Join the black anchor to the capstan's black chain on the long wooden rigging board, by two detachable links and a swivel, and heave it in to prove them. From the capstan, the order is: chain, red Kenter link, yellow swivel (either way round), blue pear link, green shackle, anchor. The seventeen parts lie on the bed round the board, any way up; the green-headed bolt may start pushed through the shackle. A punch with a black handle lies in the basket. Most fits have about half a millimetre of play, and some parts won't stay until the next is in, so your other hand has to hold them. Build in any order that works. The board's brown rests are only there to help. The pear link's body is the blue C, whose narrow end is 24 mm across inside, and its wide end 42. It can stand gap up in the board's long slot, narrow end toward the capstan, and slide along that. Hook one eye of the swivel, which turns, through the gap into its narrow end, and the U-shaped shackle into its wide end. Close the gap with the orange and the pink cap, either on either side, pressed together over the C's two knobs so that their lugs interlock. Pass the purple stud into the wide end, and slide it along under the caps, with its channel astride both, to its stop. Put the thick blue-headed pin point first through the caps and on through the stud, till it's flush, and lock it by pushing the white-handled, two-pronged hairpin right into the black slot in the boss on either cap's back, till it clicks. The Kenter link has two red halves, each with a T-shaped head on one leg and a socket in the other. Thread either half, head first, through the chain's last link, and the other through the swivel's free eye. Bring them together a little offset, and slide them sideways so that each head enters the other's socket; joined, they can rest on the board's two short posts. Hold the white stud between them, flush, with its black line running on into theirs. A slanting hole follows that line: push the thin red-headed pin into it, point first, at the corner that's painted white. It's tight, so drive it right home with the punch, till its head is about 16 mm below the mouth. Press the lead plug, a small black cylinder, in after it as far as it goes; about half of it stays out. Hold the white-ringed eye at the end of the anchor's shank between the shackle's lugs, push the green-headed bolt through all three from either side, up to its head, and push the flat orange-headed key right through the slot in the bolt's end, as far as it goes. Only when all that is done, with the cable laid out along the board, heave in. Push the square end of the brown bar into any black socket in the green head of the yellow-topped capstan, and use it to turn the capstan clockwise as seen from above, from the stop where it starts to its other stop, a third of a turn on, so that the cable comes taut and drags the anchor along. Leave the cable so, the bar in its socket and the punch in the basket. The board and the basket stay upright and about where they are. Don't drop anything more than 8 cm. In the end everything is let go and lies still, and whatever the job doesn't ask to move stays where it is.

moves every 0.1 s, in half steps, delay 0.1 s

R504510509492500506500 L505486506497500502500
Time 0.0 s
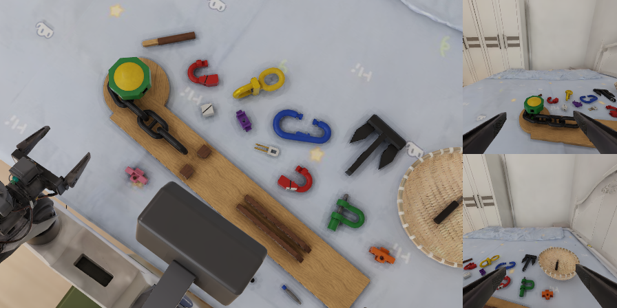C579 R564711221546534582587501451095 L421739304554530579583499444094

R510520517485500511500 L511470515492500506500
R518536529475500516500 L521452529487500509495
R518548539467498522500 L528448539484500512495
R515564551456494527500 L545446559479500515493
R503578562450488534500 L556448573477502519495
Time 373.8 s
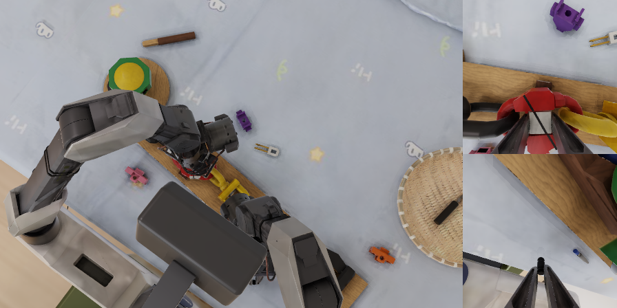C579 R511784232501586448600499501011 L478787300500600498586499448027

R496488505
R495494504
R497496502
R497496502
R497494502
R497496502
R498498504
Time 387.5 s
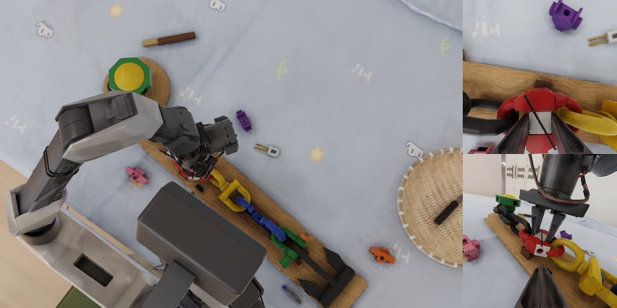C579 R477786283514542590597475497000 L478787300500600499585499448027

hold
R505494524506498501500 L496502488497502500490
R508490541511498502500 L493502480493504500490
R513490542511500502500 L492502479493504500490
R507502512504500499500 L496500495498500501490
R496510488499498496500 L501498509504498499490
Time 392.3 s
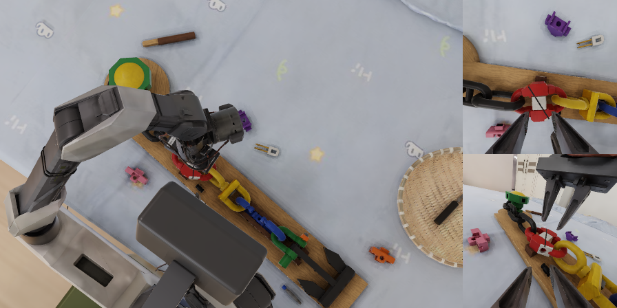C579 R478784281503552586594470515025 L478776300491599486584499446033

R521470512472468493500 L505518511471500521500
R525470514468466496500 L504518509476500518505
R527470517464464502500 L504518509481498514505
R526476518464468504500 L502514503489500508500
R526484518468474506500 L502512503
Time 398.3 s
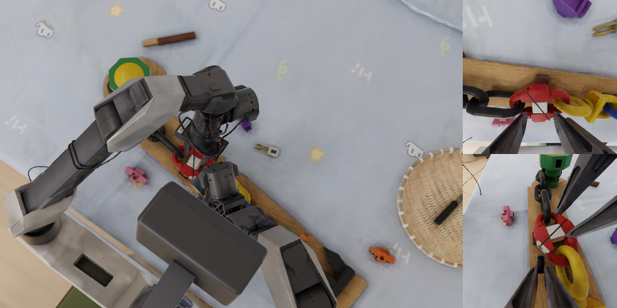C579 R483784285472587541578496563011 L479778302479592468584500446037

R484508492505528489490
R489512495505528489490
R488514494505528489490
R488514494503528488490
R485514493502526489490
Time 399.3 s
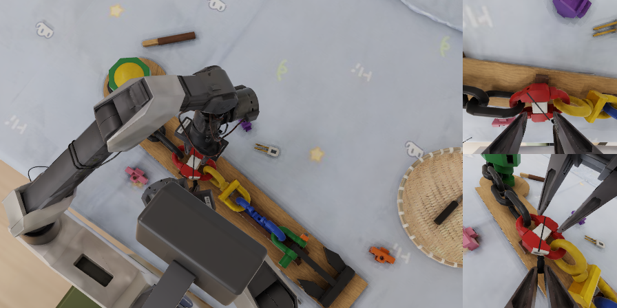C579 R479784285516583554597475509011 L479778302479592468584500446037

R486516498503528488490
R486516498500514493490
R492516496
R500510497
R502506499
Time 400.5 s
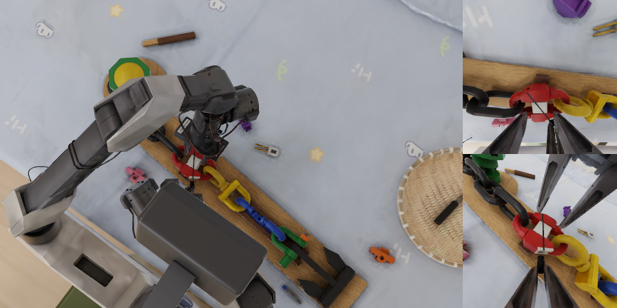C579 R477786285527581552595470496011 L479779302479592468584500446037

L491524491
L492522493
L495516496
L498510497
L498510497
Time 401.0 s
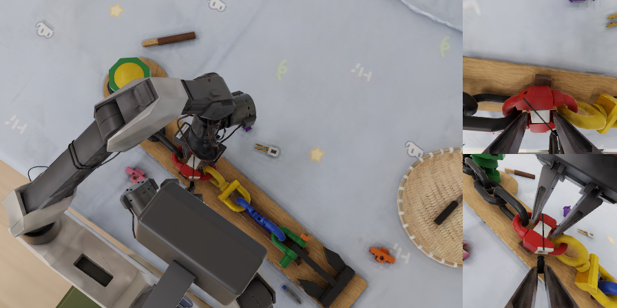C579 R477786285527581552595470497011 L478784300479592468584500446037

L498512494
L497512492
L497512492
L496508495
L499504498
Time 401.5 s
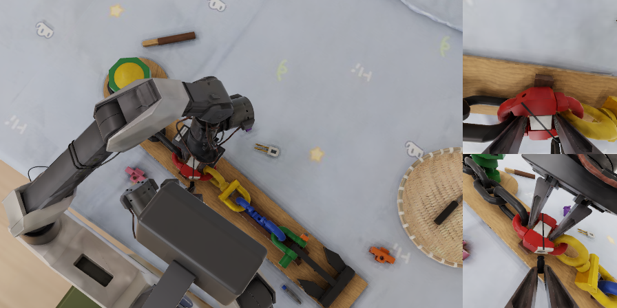C579 R477786285527581552595470497011 L477787299479592468584500446037

hold
hold
hold
L504498499
L504496499
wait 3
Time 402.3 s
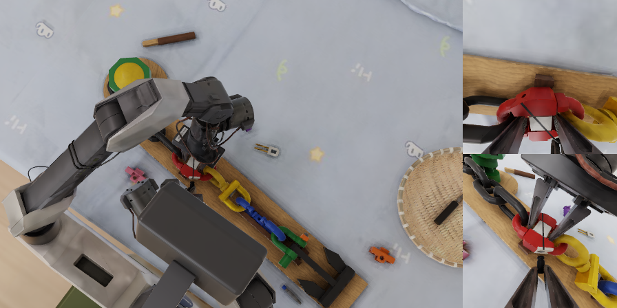C579 R477786285527581552595470497011 L477787299479592468585500447037

hold
L501500502500500500463
L500500500500500500463
L500500500500500500474
L500500500500500500474
L500500500500500500474
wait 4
R501500504
R503500510
R503500508
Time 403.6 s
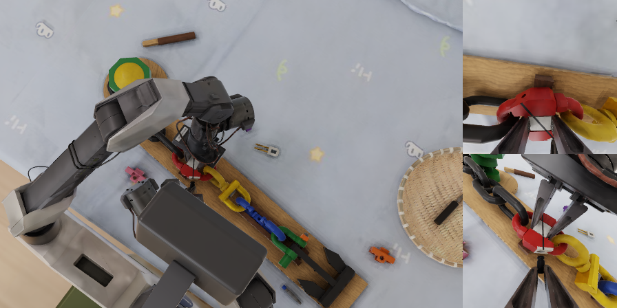C579 R478786285528581552595470496011 L478787299479592468585500447027

R499498506
R497498502
R498498504
R497496502
R498496501
R497496502
R498498501
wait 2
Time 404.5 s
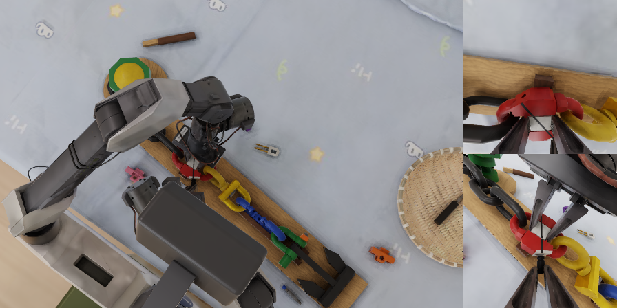C579 R478786286528581552595470496011 L478787299479592468585500447027

hold
R497498500
R497496500
R496498501
R494498499
R494500499
R496500498
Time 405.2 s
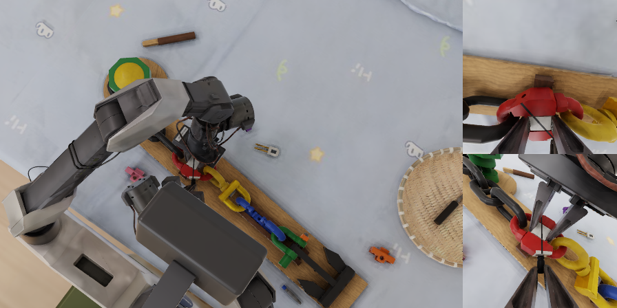C579 R477786286528581552595470496011 L478787299479592468585500447027

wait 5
R501500504
R501500509
R502500513503500500490
R505502514
R507502512
R507502517
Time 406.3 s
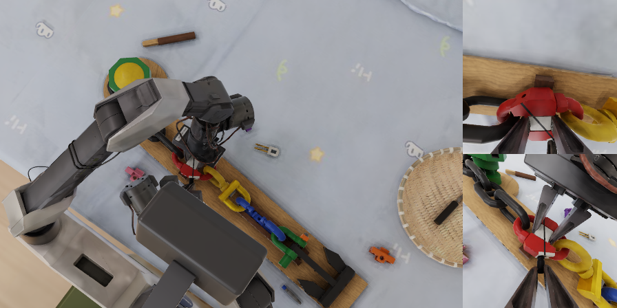C579 R476786287527581553595469497011 L478787299479592468585501447027

R507500517
R508500514
R508498514
R508498514
R508498514
R509498513
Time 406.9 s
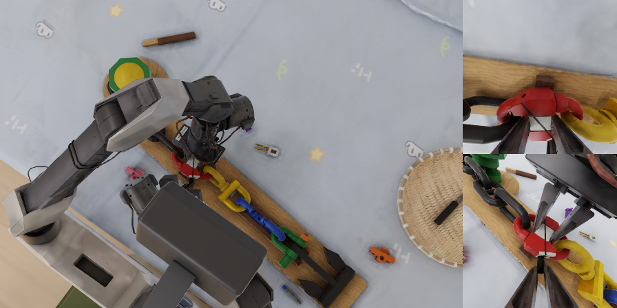C579 R476786287527581552595469498010 L478787300479593468585501447027

R508498511
R505498511
R508498507
R508496504
R508496501
R509496499
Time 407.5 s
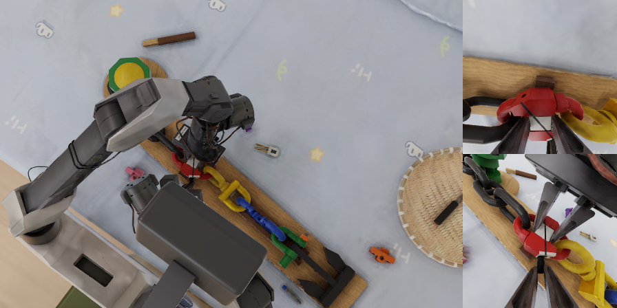C579 R477786287527581552595470498010 L478787300480593468585500447027

R507496500
R507496502
R505496504
R505496504
R505496504
R507496502
R505496504
R504498502
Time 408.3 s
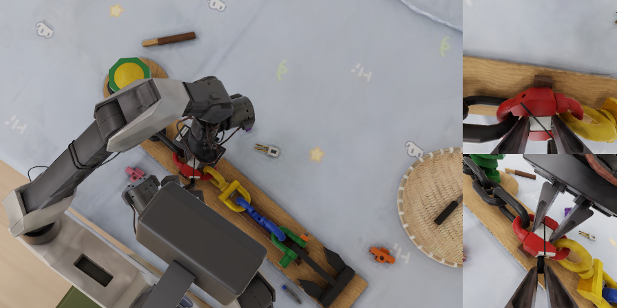C579 R478786287527581552595470497010 L478786299480592468585500447027

hold
hold
R501496504502500499490 L497500500
R501496509 L495500496498500501490
R501494512503502500490 L495500494
R503494518 L494500492
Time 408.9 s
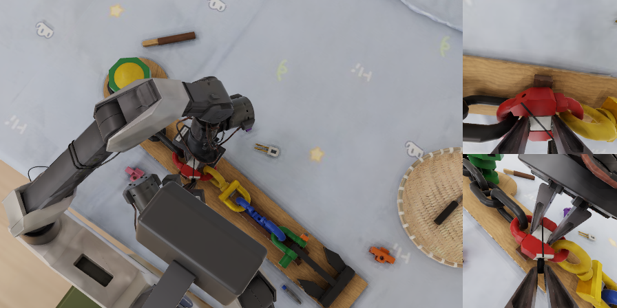C579 R477786287527581552595470497010 L478786299480592468585500447027

R504490519506504501490 L495500489497500502490
R504488519508504501490 L495500486494502502490
R507486517507504500490 L495500484492502503490
R507484520508506501490 L496500481492502503490
R509480523510508503490 L493500478491502504490
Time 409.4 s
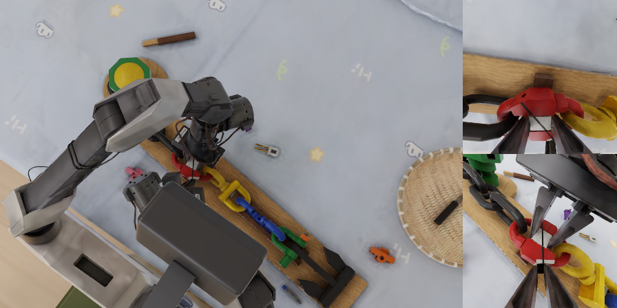C579 R477786289527580553596471496010 L477786299479592467585500447027

R510478525510508503490 L493498473491502504490
R510478525510508503490 L494498475491502504490
R510478525510508503490 L494498475491502504490
R509484519508506501490 L495500484492502503490
R506488515506504501490 L498500487494500502490
R505490511504502499490 L500500493497500500490
R504492509 L500500493
R504494505502502499490 L502500499500500500490
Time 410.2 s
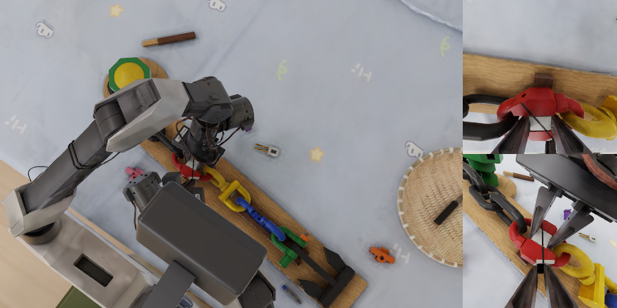C579 R477786289527580553596471496010 L477786299479592467585500447027

R503498500499500498490 L502500503
R502500499 L502500506502498499490
L501502504
L501502504
L501500504
L501500504
L501500504
L501500504
hold
R502500499499498498514 L501500502502500499514
R502500499499498498507 L501500502502500499508
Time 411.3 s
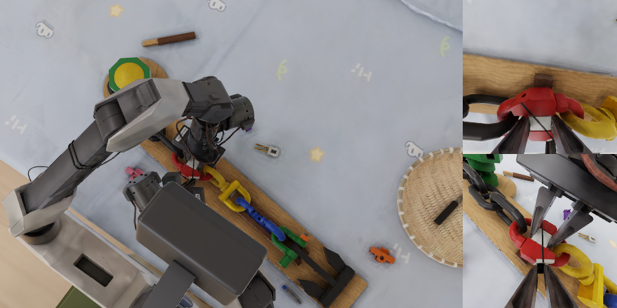C579 R478786289528580553595470496013 L478786299480592467585500447028

L498500501500500500506
R496502498
R496504498
R496504498
R499504498
R493486490 L504482505
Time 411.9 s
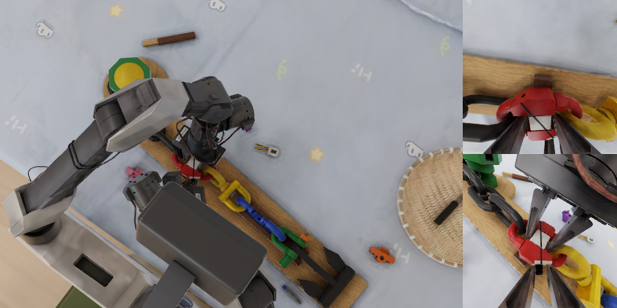C579 R478785289528580554595470496017 L478786299480592467585500447035

R489470481501500502500 L505466511
R482458479 L512460516
R482454479 L515460517
R491472487 L510476510
R495486496 L506494505
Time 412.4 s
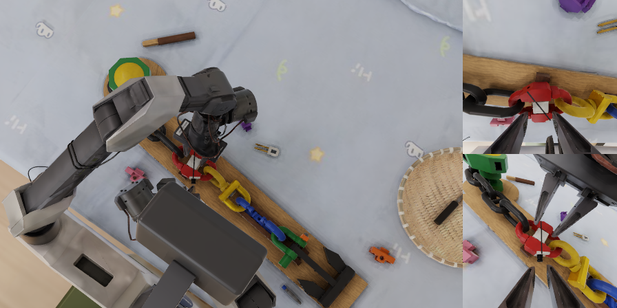C579 R475779284527580553595470497017 L479778301480592467585500447035

R498494501
hold
hold
hold
hold
hold
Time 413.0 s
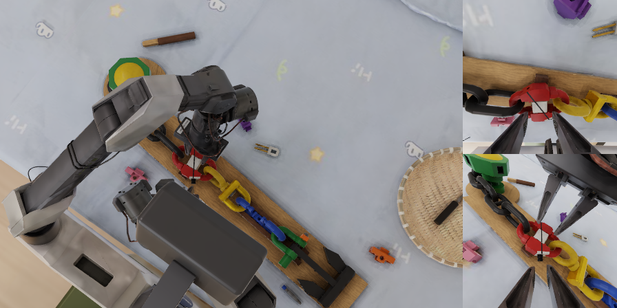C579 R475779284527580553595470496017 L479778302480592467585500447035

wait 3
R514496492497502500500 L486490498502502499500
R528494484494506502500 L470480497505502496500
R550488476491508504500 L446474495511502492500
R566486472489510505500 L431470494517502485500
R586478465488514507500 L407476488518502484506
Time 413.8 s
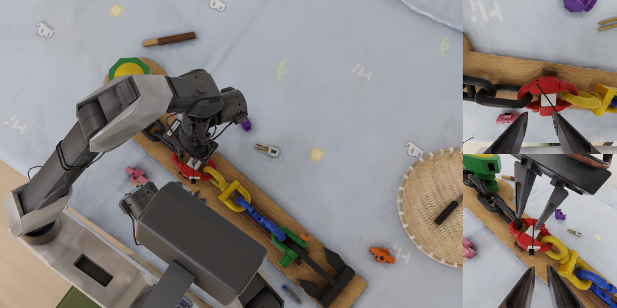C579 R483777280528583548596472492017 L471776300483595473584500445035

R595470458487516509500 L395484488523502483506
R608466451488516511500 L398496485522500486506
R615462448488518511500 L411506486519500486500
R618460448489520513500 L434514491513500491500
R617458449493520515500 L451518494508498494500
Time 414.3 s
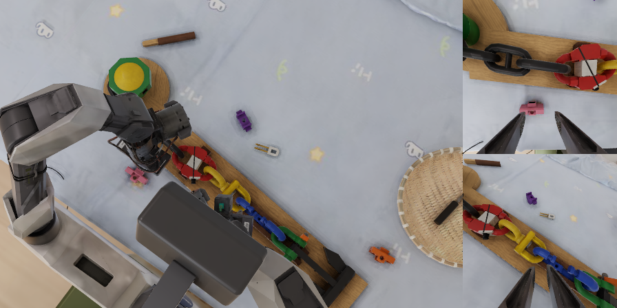C579 R507770268526590534596479482017 L449778298493599489583499444042

R619460446495518514500 L478510497505498496500
R618460444497518512500 L488502497
R616460445501520512500
R615460443502518513500
R616460442504518512500
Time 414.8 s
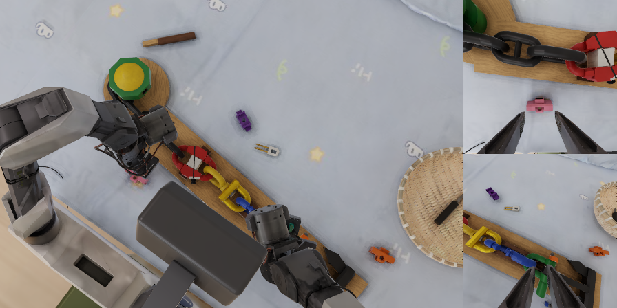C579 R535762254520594527595489469017 L446779298495599491583499444042

R616460442505520511500
R607462447506518508500
R601466448506518505500
R584472456508516504500
R573476461507514502500
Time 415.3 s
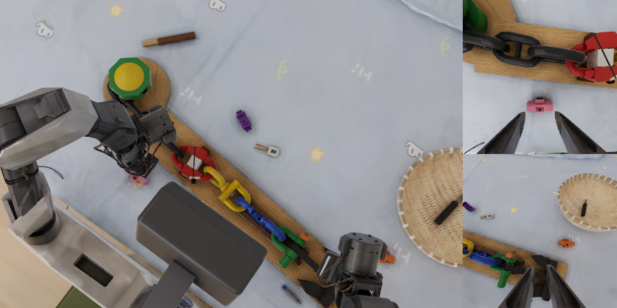C579 R560754243516594529590498457017 L446779298495599491583499444042

R555482470504510502500
R545488477503508500500
R525492490
R509498496
hold
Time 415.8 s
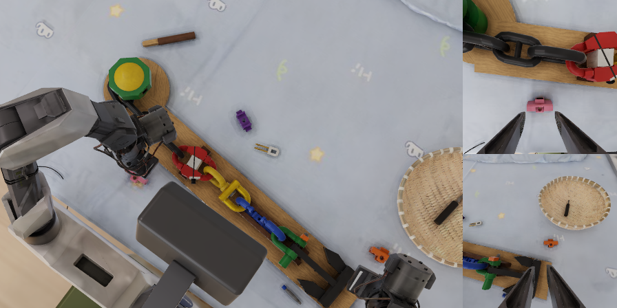C579 R568752238517594530588499452017 L446779298495599491583499444042

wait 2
L500514500
L499530498
L496542495
L494546495
L495530496
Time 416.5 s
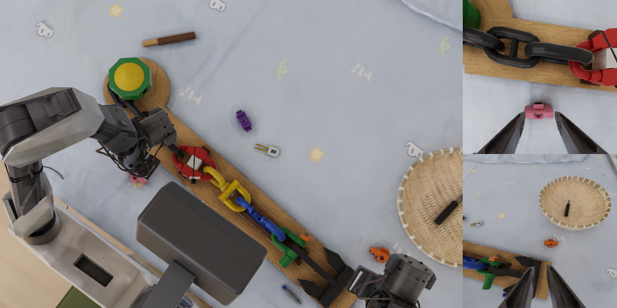C579 R568752238517594530588499452017 L447785298497600492583499445042

L493526498
L496526498
L495528496
L495522496
L498520497
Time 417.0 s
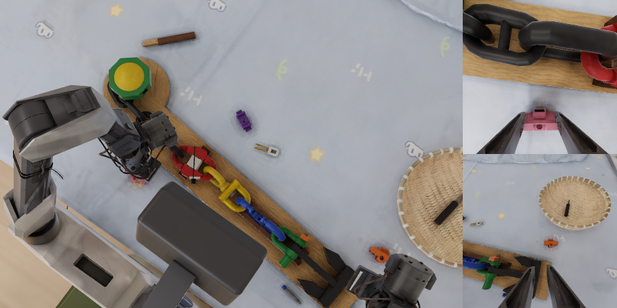C579 R568752238517594530588499452017 L446791298496600492583499445042

L498518497
L495518496
L495518496
L496514498
L498510497
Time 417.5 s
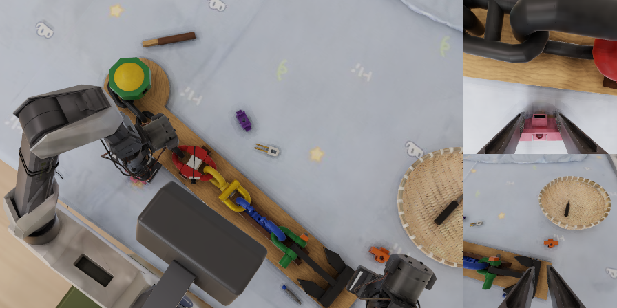C579 R568752238517594530588500452017 L446794297496600492583499445042

L499504498
hold
hold
hold
L499502498500502500460
L499502498500502500460
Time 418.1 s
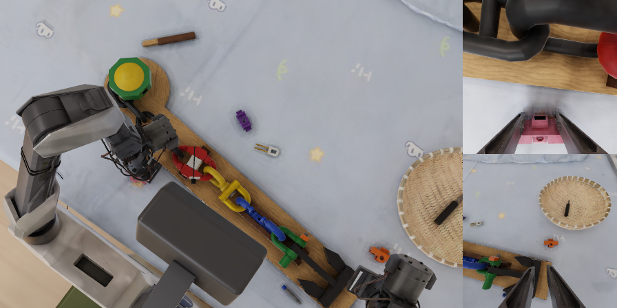C579 R568752238517594530588500452017 L446795297495600492583499444028

L499500498500500500473
L500500500500500500481
L500500500500500500481
L500500500500500500481
L500488500
L503476500
L505462504
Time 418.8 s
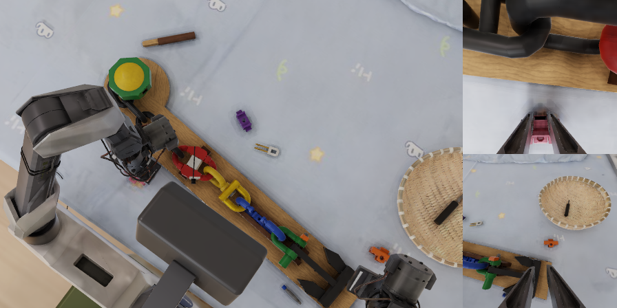C579 R568752238517594530588500452017 L444793296493599491583501444020

L510454507
L509456506
L508462504
L508476504
L508488504
